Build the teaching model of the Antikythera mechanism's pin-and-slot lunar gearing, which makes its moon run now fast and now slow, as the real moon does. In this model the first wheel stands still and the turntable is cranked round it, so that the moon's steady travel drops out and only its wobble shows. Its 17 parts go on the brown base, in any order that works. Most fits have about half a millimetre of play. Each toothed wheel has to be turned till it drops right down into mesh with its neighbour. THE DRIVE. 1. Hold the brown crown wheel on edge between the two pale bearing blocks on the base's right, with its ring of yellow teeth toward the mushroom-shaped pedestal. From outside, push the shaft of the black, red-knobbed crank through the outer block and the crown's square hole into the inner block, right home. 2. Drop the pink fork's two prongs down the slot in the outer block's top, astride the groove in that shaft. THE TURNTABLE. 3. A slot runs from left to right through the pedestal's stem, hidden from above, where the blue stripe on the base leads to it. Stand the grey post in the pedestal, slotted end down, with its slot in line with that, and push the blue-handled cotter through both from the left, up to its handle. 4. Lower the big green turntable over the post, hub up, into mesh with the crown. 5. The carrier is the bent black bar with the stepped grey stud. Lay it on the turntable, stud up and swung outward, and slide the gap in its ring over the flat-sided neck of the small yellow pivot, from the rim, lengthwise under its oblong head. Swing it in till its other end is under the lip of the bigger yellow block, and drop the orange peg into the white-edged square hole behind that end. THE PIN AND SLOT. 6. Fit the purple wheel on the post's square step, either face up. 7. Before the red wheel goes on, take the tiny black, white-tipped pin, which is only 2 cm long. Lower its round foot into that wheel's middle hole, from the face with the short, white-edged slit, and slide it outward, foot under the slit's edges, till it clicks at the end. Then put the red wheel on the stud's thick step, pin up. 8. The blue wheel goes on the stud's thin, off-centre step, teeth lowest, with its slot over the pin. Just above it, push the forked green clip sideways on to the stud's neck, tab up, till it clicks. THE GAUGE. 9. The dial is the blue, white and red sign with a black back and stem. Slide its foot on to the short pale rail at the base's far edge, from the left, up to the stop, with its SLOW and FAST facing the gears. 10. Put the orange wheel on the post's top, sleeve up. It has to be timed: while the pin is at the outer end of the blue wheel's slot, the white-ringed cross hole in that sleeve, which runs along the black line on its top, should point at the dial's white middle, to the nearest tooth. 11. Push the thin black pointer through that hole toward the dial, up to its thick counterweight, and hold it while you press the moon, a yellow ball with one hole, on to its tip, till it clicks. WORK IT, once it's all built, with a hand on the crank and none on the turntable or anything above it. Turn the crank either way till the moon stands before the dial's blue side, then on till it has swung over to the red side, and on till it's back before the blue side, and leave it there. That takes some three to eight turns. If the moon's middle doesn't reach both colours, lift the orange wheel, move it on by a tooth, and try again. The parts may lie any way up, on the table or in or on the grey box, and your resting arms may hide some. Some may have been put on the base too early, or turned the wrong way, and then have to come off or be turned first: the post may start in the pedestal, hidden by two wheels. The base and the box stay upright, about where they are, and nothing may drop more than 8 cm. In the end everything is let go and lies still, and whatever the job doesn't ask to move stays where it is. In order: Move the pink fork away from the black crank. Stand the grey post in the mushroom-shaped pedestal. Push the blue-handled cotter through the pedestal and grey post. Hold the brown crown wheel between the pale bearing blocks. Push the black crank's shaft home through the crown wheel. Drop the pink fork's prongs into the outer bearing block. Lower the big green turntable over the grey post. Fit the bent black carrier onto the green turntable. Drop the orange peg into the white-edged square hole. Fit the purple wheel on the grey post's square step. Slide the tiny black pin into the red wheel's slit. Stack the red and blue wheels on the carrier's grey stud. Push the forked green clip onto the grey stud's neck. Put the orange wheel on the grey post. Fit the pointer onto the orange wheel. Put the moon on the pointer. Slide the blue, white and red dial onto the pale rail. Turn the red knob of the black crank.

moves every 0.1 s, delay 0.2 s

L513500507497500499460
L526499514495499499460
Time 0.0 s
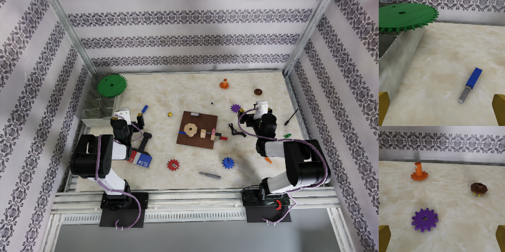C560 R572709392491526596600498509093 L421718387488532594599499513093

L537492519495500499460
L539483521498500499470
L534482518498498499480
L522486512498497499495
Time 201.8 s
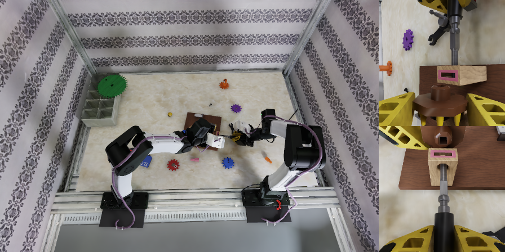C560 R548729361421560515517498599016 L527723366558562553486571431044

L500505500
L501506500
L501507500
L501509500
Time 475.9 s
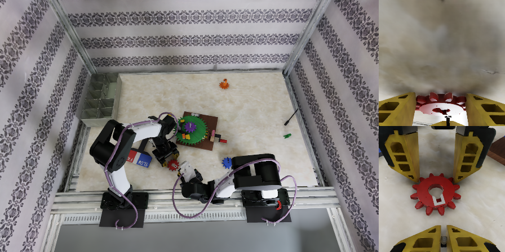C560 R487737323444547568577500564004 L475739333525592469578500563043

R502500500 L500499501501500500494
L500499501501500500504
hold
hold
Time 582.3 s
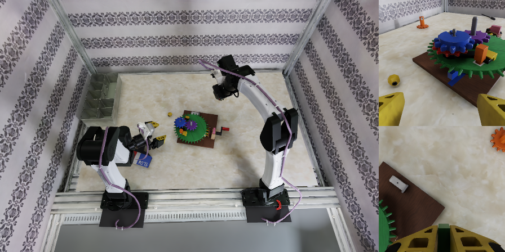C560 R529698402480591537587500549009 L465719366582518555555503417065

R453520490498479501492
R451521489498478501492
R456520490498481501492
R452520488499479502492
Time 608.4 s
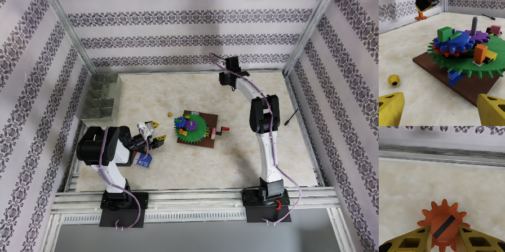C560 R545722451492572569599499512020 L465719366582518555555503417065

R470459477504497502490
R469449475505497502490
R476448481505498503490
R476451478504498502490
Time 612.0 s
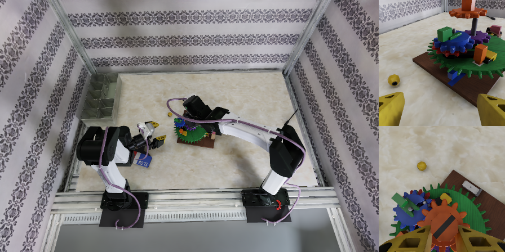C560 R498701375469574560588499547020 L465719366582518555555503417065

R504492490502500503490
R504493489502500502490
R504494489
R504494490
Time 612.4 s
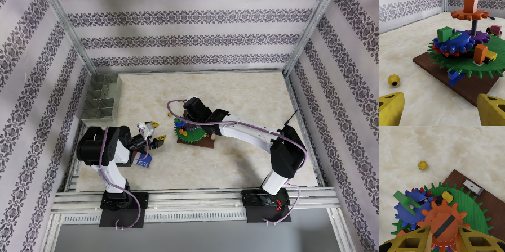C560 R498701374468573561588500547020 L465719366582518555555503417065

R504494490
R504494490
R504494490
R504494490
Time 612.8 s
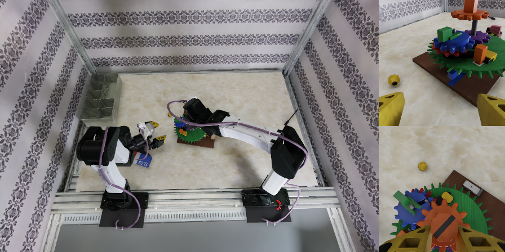C560 R498701374468572561589499546020 L465719366582518555555503417065

R504494491
R503495495
R504497498
R503500499
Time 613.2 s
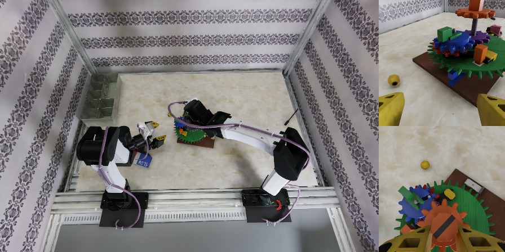C560 R498700372467571562588501547020 L465719366582518555555503417065

R502501499
hold
hold
hold
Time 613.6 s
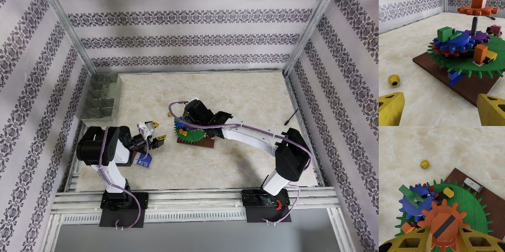C560 R499700372467572561588500547020 L465719366582518555555503417065

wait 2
R501500503
R502501504
R502502504
R500503502
R500503502
R500503503
R499502503
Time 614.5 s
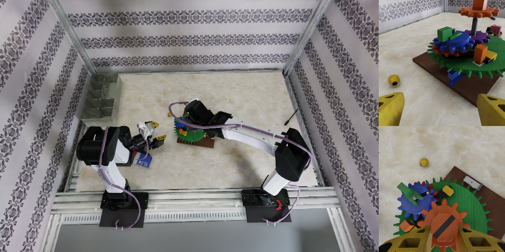C560 R499701371468573561588500547020 L465719366582518555555503417065

R499502503
R498501504
R498502504
R498503504
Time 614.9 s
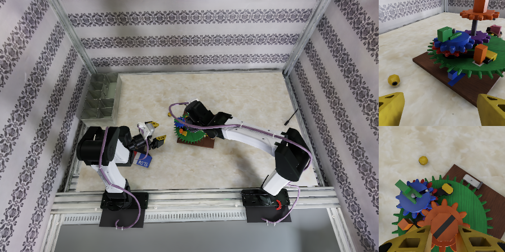C560 R500701371468573561588500547020 L465719366582518555555503417065

R498503504
R499503503
R499503503
R499503503
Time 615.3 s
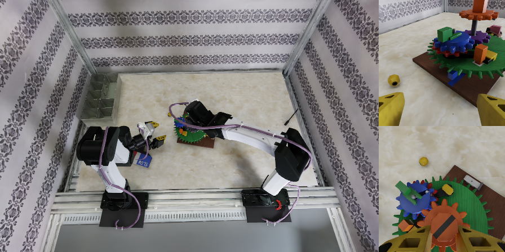C560 R499701371468572561588500547020 L465719366582518555555503417065

R499502503
R500502503
R499502502
R499501502
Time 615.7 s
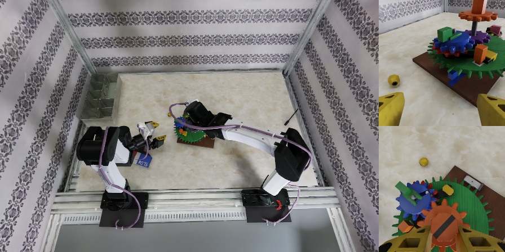C560 R499702372468572561589500546020 L465719366582518555555503417065

R498501501
R498501501
R498501500
R499502500
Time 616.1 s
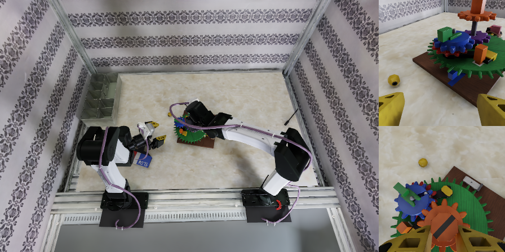C560 R499702372467572561588500547020 L465719366582518555555503417065

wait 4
R499502499
R498503498500499499490
R499504498
R499504499
R499505498
R499504498
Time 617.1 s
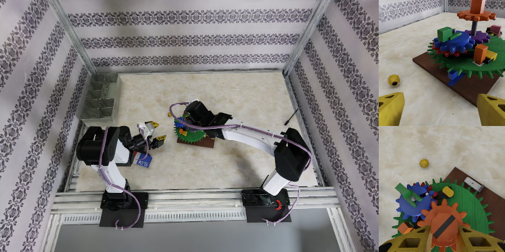C560 R499702372467572561588500547020 L465719366582518555555503417065

R499505498
R498505498
R498504498
R498503498
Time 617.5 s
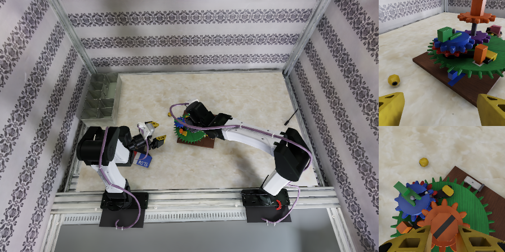C560 R499703372467572561588500547020 L465719366582518555555503417065

R498503498
R498503498
R498503498
R499503499
R499503499
hold
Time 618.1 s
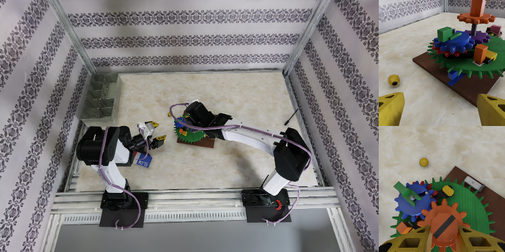C560 R499703372467572561588500547020 L465719366582518555555503417065

hold
hold
hold
hold
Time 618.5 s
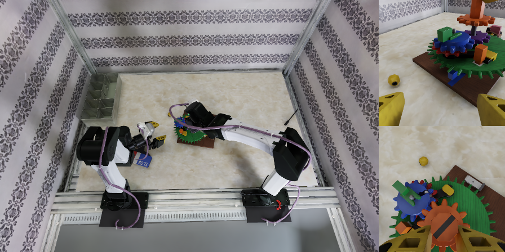C560 R499703372467572561588500547020 L465719366582518555555503417065

R500501500
R500503499
R500505499
R500506500
R499505500
R499505500
R499504500
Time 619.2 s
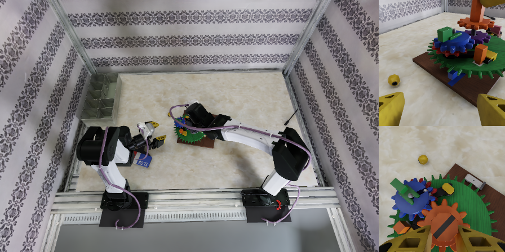C560 R499705372467572561588500547020 L465719366582518555555503417065

R499503500
R499503500
R499502500
R499502500
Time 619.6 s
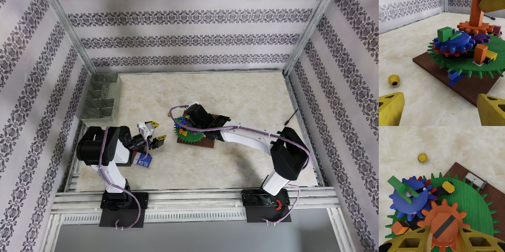C560 R499707372467572561588500547020 L465719366582518555555503417065

R499502500
R499502500
R500502500
hold
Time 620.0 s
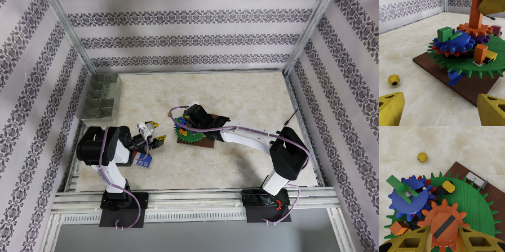C560 R499708372467572561588500547020 L465719366582518555555503417065

hold
hold
hold
R499501500501501501490
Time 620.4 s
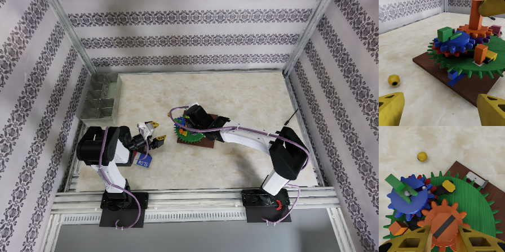C560 R499708372467572561588500547020 L465719366582518555555503417065

R499502500
R500502500
R499501500
R499500500500501500514
R499500500500501500511
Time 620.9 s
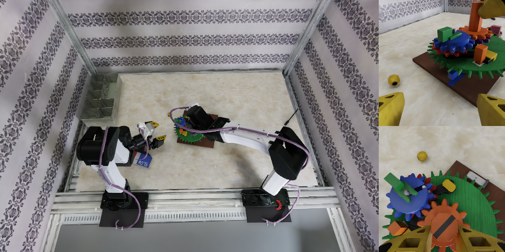C560 R499709372467572561588500547020 L465719366582518555555503417065

R500500500500501500507
hold
hold
hold
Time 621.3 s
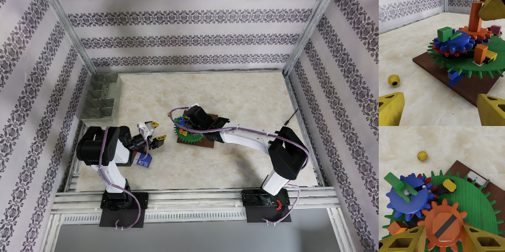C560 R499709372467572561588500548030 L465719366582518555555503417065

R505494494
R509489489500502498500
R511482484500501499500
R513474481
R513475486
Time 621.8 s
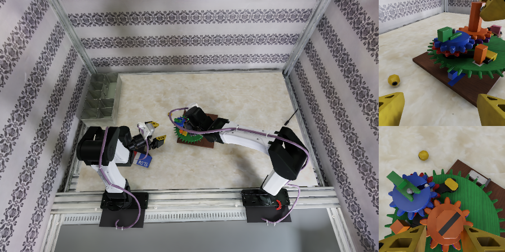C560 R499708369467572561588500547030 L465719366582518555555503417065

R512482491
R510490495
R509493496
R508492496
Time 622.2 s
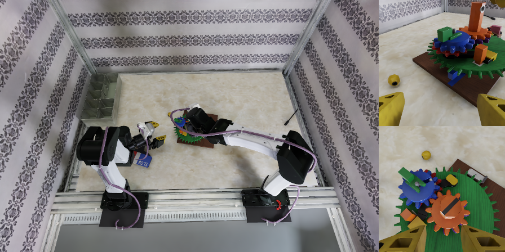C560 R500705367467572561588500547030 L465719366582518555555503417065

R506491497
R504492499
R502496500
hold
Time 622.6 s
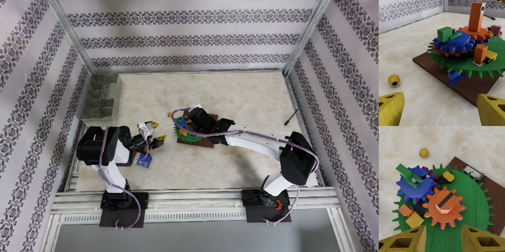C560 R502703366468572561588500547030 L465719366582518555555503417065

hold
hold
R499499501
hold
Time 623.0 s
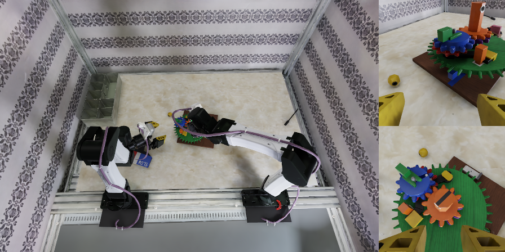C560 R502703366468572561588500547030 L465719366582518555555503417065

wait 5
R505490508501502502500
R511481515501505502500
R520484523501508502500
R529490530501511502500
R536500530500512501500
R537507527499512500500
R537510525499511500500
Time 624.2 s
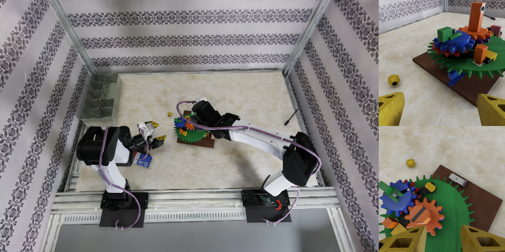C560 R510699375474571565593501537030 L465719366582518555555503417065

R537513523499511500500
R525513515499507500500
R525514513499507501500
R528515515499508501500
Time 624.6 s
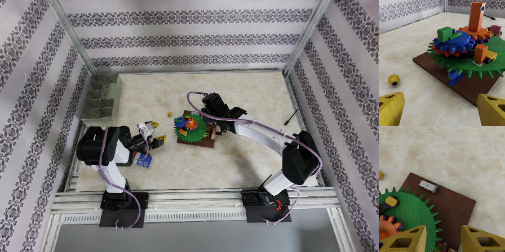C560 R522701383483571568597500524030 L465719366582518555555503417065

R537518519499511501500
R527515514499508501500
R526516512499507501500
R529518511499508501500
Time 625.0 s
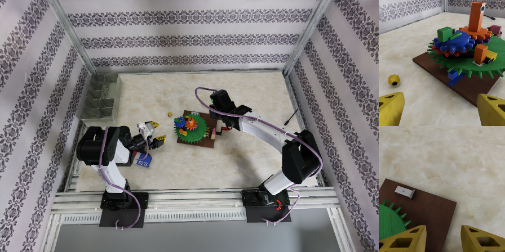C560 R532703388490572569599500514030 L465719366582518555555503417065

R539521514499510501500
R529518510499508501500
R527517509499507501500
R528517509500508501500
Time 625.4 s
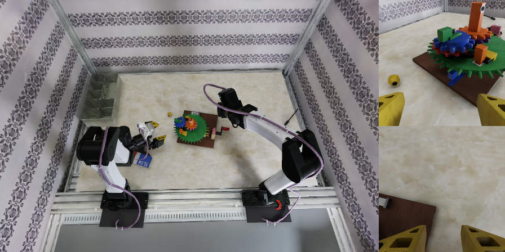C560 R543706392498572570600500503030 L465719366582518555555503417065

R538521510499510501500
R530519507498508501500
R529519505499507501500
R530521504499508501500
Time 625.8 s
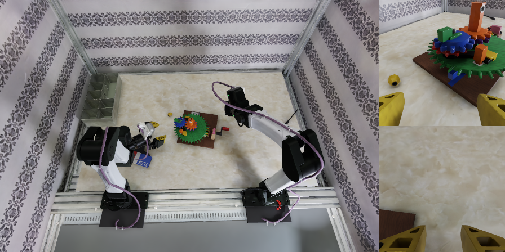C560 R553708395505571570600500492030 L465719366582518555555503417065

R540524504498510501500
R530520504498508501500
R529519503499507501500
R530522501498508501500
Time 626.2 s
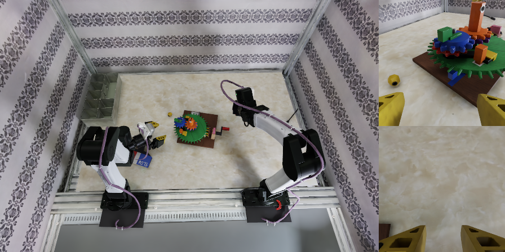C560 R564711396512571569598500482030 L465719366582518555555503417065

R540527499497510501500
R530523499497507501500
R529524497498507501500
R530525496498507501500
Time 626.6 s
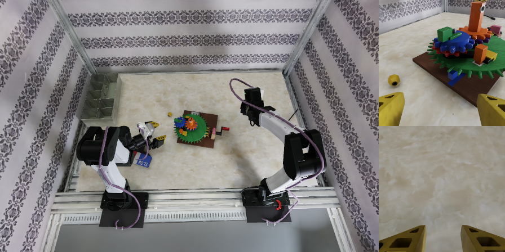C560 R575713397519571568596500472030 L465719366582518555555503417065

R539528494497510501500
R529523496497507501500
R527523494498507501500
R530524491498508501500
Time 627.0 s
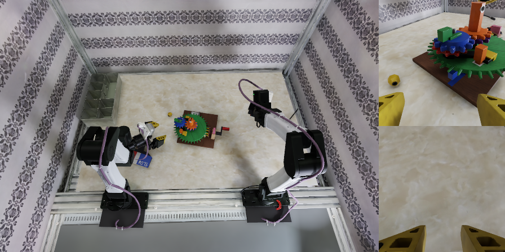C560 R586716396526571565593500462030 L465719366582518555555503417065

R540527488497510502500
R530523491497508502500
R527522490498507502500
R527524488498507502500
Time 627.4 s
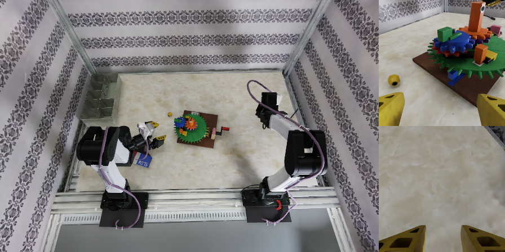C560 R598719394533571562588500452030 L465719366582518555555503417065

R534527483498509502500
R527524487498507502500
R521522488498506502500
R517521490498505502500
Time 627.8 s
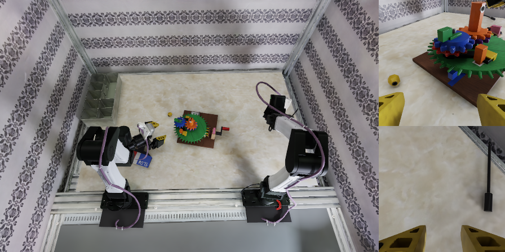C560 R608722390540571558582500443030 L465719366582518555555503417065

R519522487498506502500
R518522487497505502500
R513521488497504502500
R510519490497503502500
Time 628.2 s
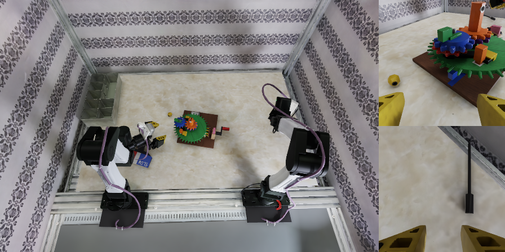C560 R614724387543571555579500438030 L465719366582518555555503417065

R508519491497502502500
R508519490497502503500
R507520490497502503500
R506520490497502503500
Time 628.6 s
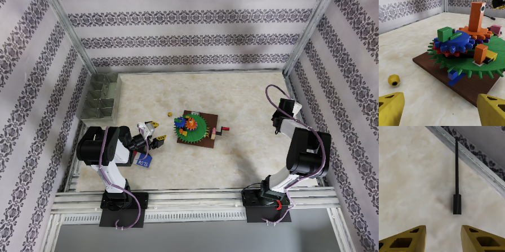C560 R618724385546571553576500435030 L465719366582518555555503417065

R505520491497501503500
R503519493497501503500
R501518494498500503500
R498518495498499503500
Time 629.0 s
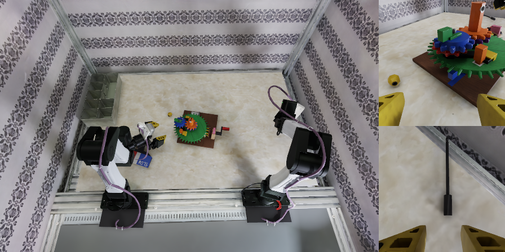C560 R620725384547572552574500433030 L465719366582518555555503417065

R498517495498499502500
R498516496498499503500
R499516496498499503500
R498514497498499502500
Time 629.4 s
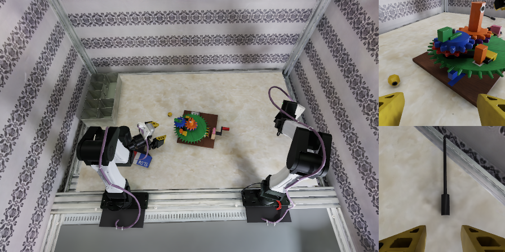C560 R620727383547572551574500433030 L465719366582518555555503417065

R498509498
R498503501
R499500502
hold
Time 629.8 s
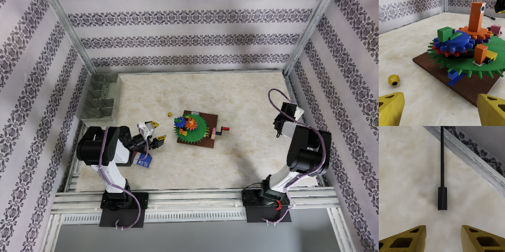C560 R620730382546573550574500433030 L465719366582518555555503417065

hold
hold
hold
R505506506
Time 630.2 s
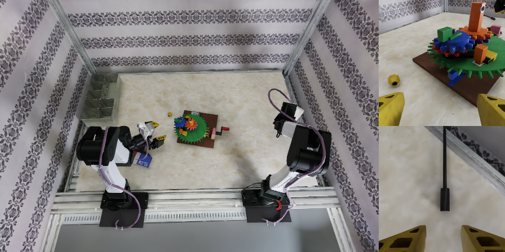C560 R620730383545573551575501433030 L465719366582518555555503417065

R509510511500499499500
R512512514501499498500
R513505517503499497500
R512498518504499497500
R511495518505499497500
